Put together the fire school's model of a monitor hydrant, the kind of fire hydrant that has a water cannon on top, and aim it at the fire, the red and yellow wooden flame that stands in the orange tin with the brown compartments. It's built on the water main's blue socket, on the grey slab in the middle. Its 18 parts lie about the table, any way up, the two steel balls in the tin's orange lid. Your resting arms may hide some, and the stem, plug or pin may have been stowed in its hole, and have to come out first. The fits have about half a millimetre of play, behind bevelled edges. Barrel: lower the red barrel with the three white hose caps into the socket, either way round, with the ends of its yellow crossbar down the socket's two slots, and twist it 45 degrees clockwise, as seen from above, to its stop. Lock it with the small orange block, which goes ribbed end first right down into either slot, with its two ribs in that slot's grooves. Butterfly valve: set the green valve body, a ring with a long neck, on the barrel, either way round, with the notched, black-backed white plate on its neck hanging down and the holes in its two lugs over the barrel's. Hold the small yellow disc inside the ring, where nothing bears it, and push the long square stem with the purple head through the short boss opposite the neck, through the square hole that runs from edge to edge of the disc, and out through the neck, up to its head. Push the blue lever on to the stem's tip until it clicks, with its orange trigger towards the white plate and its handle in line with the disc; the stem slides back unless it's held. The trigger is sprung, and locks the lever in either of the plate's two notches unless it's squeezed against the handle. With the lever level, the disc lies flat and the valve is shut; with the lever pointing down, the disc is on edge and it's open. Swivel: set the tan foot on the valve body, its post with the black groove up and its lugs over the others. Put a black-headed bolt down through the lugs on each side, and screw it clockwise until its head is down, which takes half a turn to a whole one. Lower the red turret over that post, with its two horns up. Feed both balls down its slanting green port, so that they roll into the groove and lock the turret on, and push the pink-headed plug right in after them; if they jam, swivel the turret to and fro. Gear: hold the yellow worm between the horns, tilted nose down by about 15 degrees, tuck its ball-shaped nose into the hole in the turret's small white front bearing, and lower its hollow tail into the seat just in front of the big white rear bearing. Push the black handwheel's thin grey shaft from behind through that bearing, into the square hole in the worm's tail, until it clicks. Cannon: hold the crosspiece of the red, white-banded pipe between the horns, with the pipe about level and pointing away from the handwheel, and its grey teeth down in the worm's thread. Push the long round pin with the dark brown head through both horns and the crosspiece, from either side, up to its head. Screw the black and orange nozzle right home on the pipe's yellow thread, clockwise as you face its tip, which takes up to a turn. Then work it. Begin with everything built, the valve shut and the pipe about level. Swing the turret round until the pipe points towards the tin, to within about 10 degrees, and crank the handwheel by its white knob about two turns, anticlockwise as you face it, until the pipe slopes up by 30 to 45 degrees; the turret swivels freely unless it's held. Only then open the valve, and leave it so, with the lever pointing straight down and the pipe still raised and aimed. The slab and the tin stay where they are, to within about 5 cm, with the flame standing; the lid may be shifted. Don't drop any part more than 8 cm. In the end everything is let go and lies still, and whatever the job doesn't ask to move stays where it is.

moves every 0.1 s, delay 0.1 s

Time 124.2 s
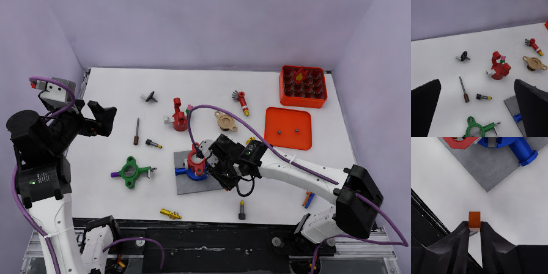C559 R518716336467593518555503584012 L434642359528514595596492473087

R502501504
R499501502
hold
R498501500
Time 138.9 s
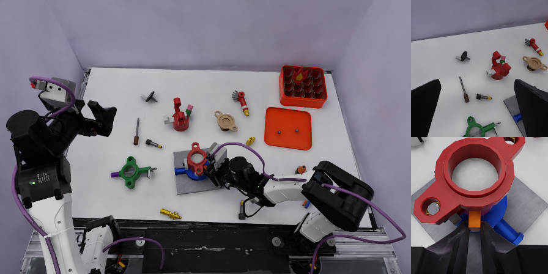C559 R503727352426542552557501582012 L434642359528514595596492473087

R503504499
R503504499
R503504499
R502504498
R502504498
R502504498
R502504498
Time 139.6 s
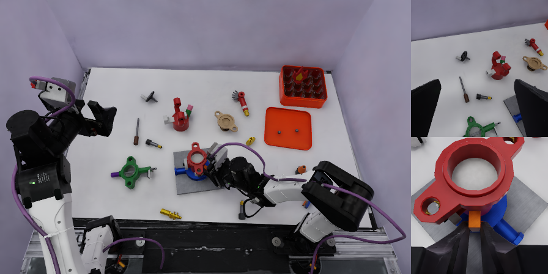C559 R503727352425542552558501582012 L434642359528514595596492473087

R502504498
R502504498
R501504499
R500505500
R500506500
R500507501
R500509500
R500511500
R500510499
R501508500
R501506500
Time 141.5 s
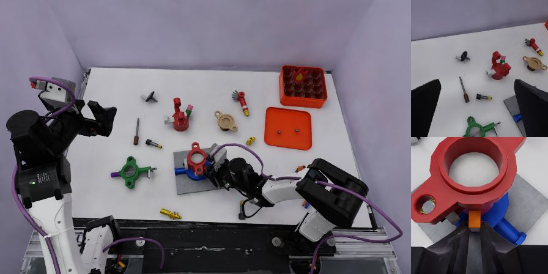C559 R503729352426543552558501582012 L434642359528514595596492473087

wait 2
R500502500
R500503500
R500505500
R500507500
R500509500
R501508499499500499490
R501506500
R501504499
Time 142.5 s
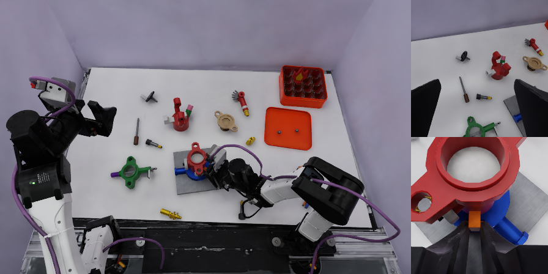C559 R503731352426543552558501582012 L434642359528514595596492473087

R501504499
R501504499
R501504499
R501504499
R501504499
R501504500
R501504499
R501504499
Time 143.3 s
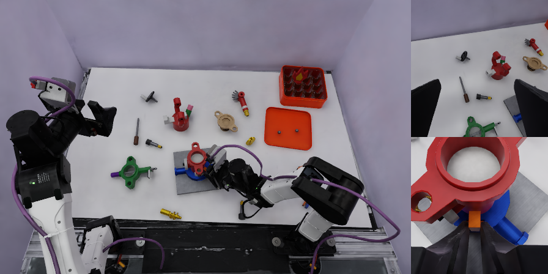C559 R503731352426543552558501582012 L434642359528514595596492473087

R501503499
R501503500
R501503499
R503504497
R506505495
R509506493499500498490
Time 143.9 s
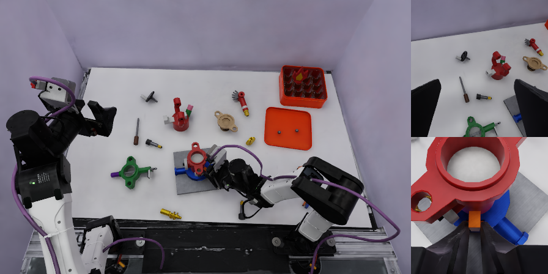C559 R503731352426542552558501582012 L434642359528514595596492473087

R512507492498500497490
R514507490498500497490
R515506490498500497490
R514505490498500497490
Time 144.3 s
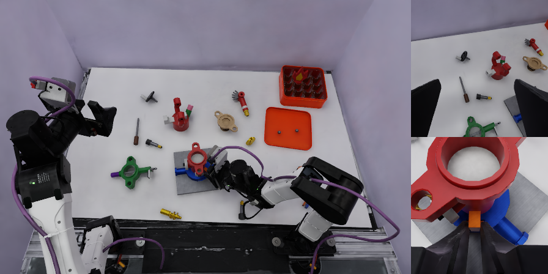C559 R503731352425541552558501582012 L434642359528514595596492473087

R514506490498500497490
R514506490497500497490
R514507490497500497490
R515507489497500496490
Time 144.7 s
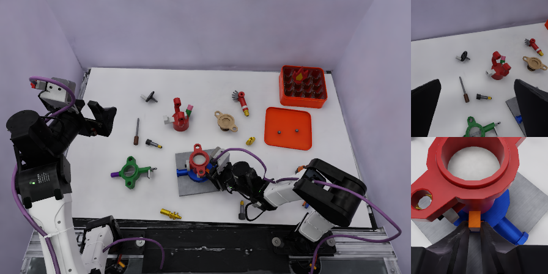C559 R505731351425541552558501582012 L434642359528514595596492473087

R516508489497500496490
R515508490497500496490
R513508492497500496490
R512508493497500496490
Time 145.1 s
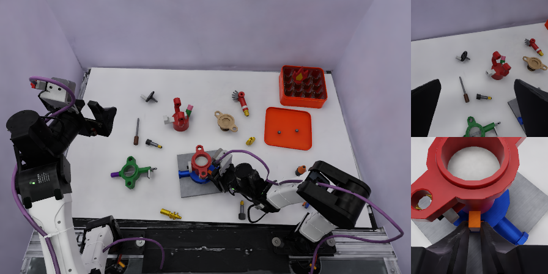C559 R507731349425541552558501582012 L434642359528514595596492473087

R511508494497500496490
R510508494497500496490
R510508494497500496490
R511508494497500496490
R510508494497500496490
R511508494497500496490
R510508494497500496490
R510508494497500496490
R510508494497500496490
R510508494497500496490
R510508494497500496490
R510508494497500496490
R510508494497500496490
R510508494497500496490
R509508495497500496490
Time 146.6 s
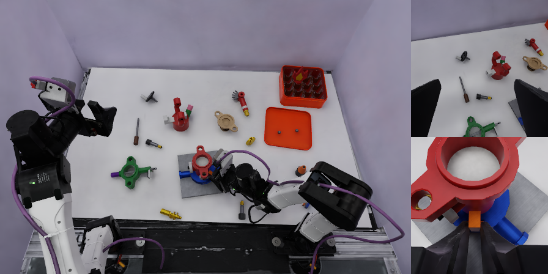C559 R507731349425541552558501582012 L434642359528514595596492473087

R509508495497500496490
R508507495498500496490
R503503498499501497490
R497498501500501498490
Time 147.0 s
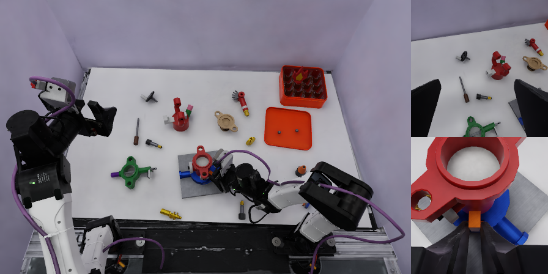C559 R507731349425542552558502582012 L434642359528514595596492473087

R498499500
hold
hold
hold
R500500500499501498514 L500514500494501502500
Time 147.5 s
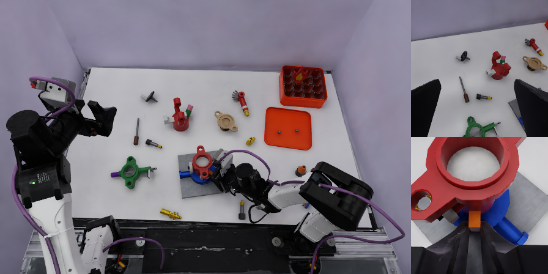C559 R507731349425542552558502582012 L434642359528514595596492473087

R500500500499501498507 L500527499489501504500
R504496497499501499506 L499542499483502506500
R508490497 L499552499480503508500
R508488495 L499551498481503508500
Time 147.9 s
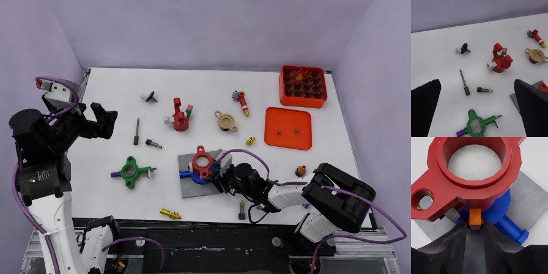C559 R508731348427545552558501581019 L434647359528522594596492473087

R507482495501500503500 L499554497481504508500
R499465501506500509500 L499556495481505508500
R494457505508500513500 L499552495482505508500
R495449509509502514500 L500554495482506508500
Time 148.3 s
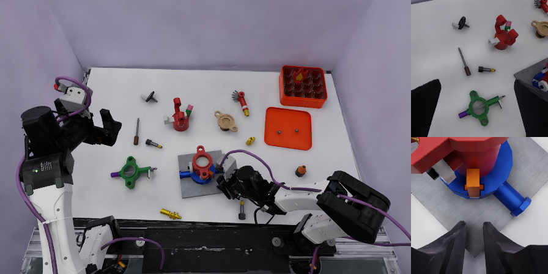C559 R516735343433556548559501581019 L433661359529539587596494471087

R498447511508503515500 L501555495482507509500
R498447512508503514500 L501551494483507509500
R502441516508504515500 L500551493483508509500
R504438517507504514500 L500551493483508509500
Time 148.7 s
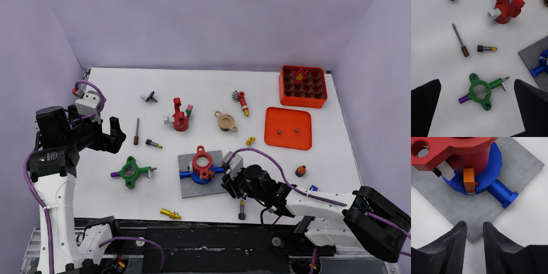C559 R519728342433554551561501579019 L433675359531554578594495466087

R504434519508504515500 L500550493484508508500
R502426521509504516500 L501549492484509508500
R502425521509503516500 L500547492484509508500
R503426521508503515500 L501547492484510508500
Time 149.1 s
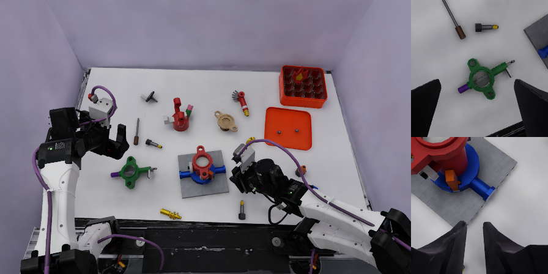C559 R526720345436553556567503574019 L433687358532566568592495461087

R504425521509502515500 L501549491484510507500
R505425521509502515500 L501549490484511507500
R505426521510501514500 L501547490485511507500
R505424521511501514500 L502546491485512507500
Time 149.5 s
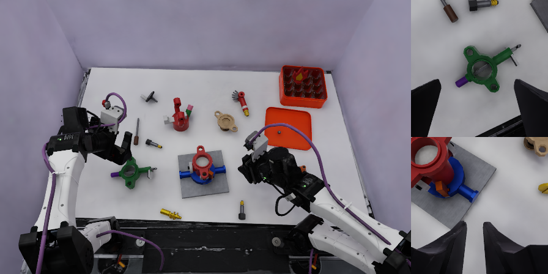C559 R532709349439552560572506569019 L433700357533577554589494455087

R505423522512501513500 L502546492486512507500
R506423522513500513500 L502544493487512507500
R507422523514500513500 L501545493487513506500
R508421523515500512500 L502545494487513506500
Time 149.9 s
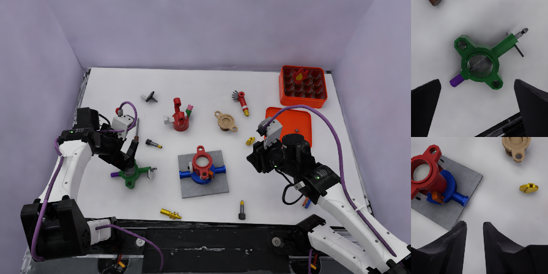C559 R538698353441551563577511563019 L434714356533586538584491447087

R507423522516500511500 L502544494487513505500
R507423523516500510500 L502531494491510504500
R508425524516500509500 L502517494496507503500
R508427524516499508500 L501506495499504502500
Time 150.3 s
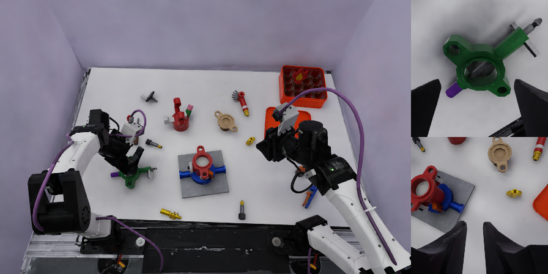C559 R545684357444548567581516556019 L434727355533592523578487439087

R503436520517498507500 L502503494499503501500
R501441518518497506500 L502502493
R500445516518497506500 L502502492498502500500
R501443518518498506500 L502502493
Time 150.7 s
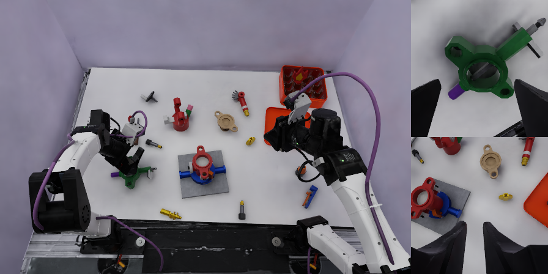C559 R549677360446547570583519552019 L434727356532592523578488438087

R501442519519498506500 L501501494
R499444518519498505500 L501500495
R498447517519497505500 L501499496
R498448517519497505500 L501499497
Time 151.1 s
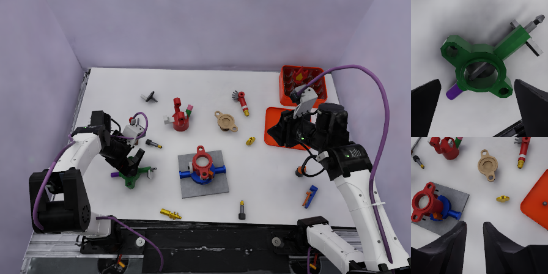C559 R552672362447546571584520550019 L434728354533592522577488437087

R498448517519497505500 L501499498
R498448517520498504500
R497449516520497504500
R497451515520497504500
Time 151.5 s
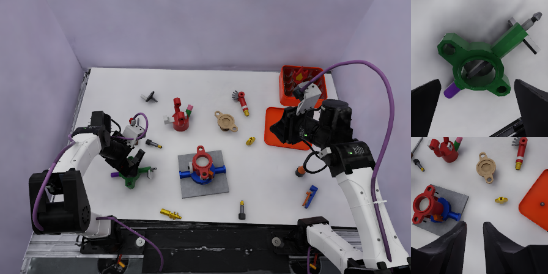C559 R553670363447546571584521549018 L434728354533592521577487437087

R496453515519497504500
R495454515519497503500
R494455515520496503500
R494455514520496503500
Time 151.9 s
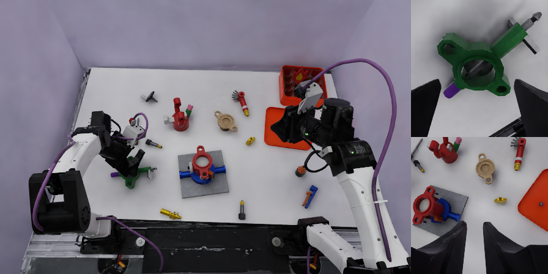C559 R553669363447546571585522549018 L434728354533592521577487437087

R495455514520497503500
R495457514520497503500
R496462514518498503500
R497470513515498502500
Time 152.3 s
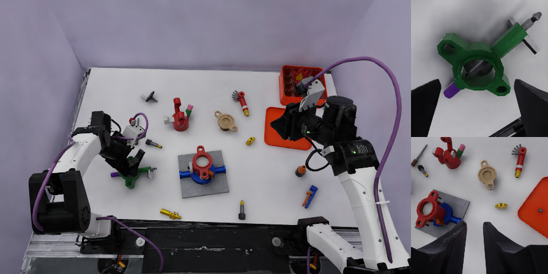C559 R552665364445542573583520551018 L434728354533592521577487437087

R499476511512499502500
R499481509510500501500
R500487507508500501500
R500491505505500500500
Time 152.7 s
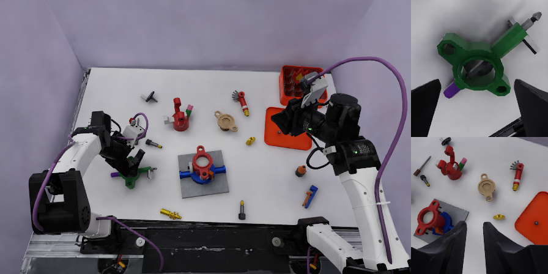C559 R552660366444534575582517554018 L434728354533592521577487437087

R500495503503500500500
hold
hold
R500503500
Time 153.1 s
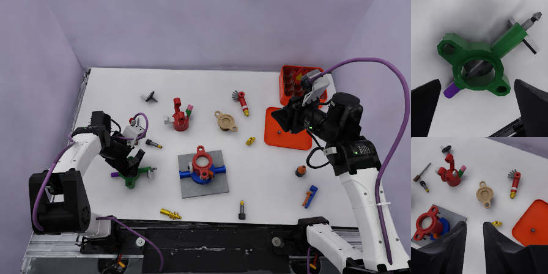C559 R552657367443531576582515555018 L434728354533592521577487437087

R500503500
R500503500
R500503500
R500503500
R500503500
R500503500
R501503500
R501503500 L501506504501500500500
R501503500 L502513507503500500500
R500503499 L503520506
R500503499 L503524504
R500502499 L503524502499500500500
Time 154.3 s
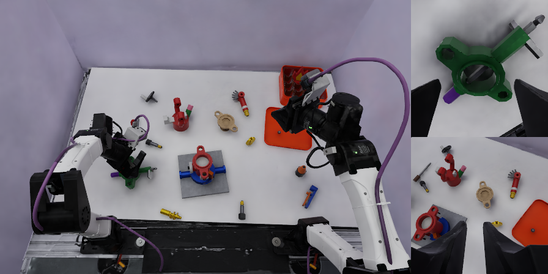C559 R552658367443531576582515555018 L435731354533592522576488436087

R500502500 L502523500498499500500
L501517500
L500511500
L499506502499499500460
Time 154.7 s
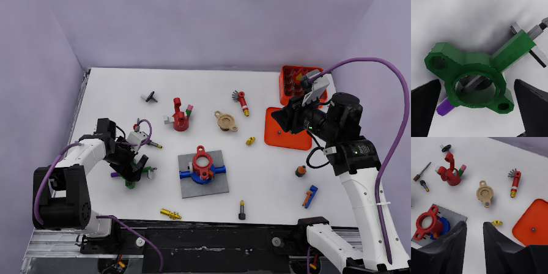C559 R552658367443531576582515555018 L436736353533592521576487436087

L499505502499499500460
L499505501498500500460
L500505501498500500460
L500505501499500500460
